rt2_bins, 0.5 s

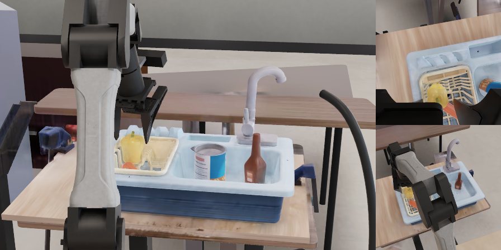R 411 50 115, 35 -8 -93, -19 -98 1, 66. Camera -678 -242 540, 93 15 -34, 16 -99 0

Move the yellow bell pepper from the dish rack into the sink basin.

0 128 129 128 128 127 128 117
